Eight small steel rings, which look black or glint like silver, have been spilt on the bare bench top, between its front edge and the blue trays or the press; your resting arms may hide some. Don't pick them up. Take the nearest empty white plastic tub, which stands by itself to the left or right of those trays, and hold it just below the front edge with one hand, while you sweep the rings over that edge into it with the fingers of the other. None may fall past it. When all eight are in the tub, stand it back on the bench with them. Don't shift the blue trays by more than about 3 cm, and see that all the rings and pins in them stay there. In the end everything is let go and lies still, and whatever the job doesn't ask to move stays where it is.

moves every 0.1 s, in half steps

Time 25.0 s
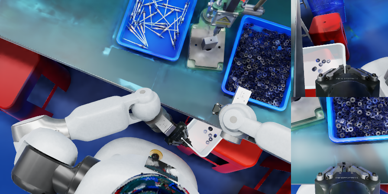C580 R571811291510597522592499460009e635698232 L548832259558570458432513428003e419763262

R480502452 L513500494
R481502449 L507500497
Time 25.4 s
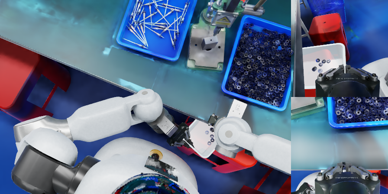C580 R567811282510597522592499460009e636700229 L550832259558570458432513428003e421764262

R478502448e503520479
R487476473e506506480
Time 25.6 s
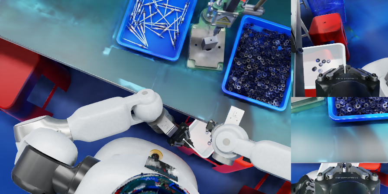C580 R566810278510597522592499461009e636701228 L550832259558570458432513428003e421764262

R496452497
R503460516
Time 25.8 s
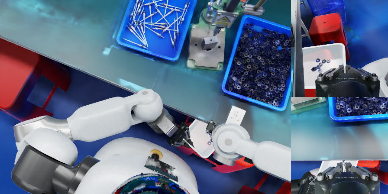C580 R566806278510597521592499461009e637700227 L550832259558570458432513428003e421764262

R502486510
hold
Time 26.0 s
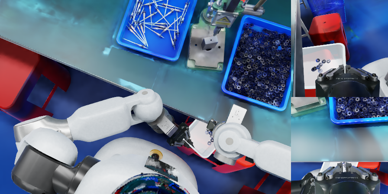C580 R566805279510597522592500461009e637699226 L550832259558570458432513428003e420764262

hold
R511486495500498500509 L480500509
R521472488500498500509 L461500516
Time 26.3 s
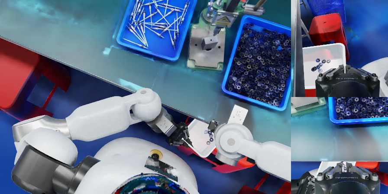C580 R567803278510597522592499461014e638698224 L547832260558570458432513428003e418763262

R533456485502500499519 L431500528500494500497
R538446482502502499515 L417498530500488500497
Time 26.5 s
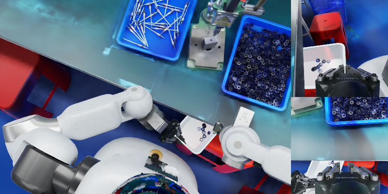C580 R571799276510597522592499461025e639694218 L540832263559570460434513426003e412759261

R540440481502502499522 L405500533500474500497
R540438481502500499516 L407496533499464498497
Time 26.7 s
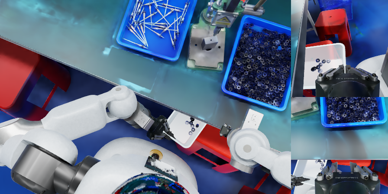C580 R575793273510597522592499461038e641691211 L530832267563570467443513419003e402754257

R535450486503500501517 L400498527500458500497
R529460491503500501510 L404494530500452500497
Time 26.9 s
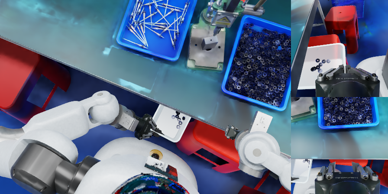C580 R578788272510597522592499461047e641688203 L520832271568570478458513410003e392746249

R514478496500500500506 L402496526498452501497
R503492501 L404496530500452500497
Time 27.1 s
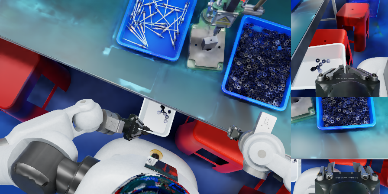C580 R579786271510597522592499461051e641687201 L510832274571570491475513404003e385737241

L402498531500450500497e456424410
L400498527500450500497e470428408
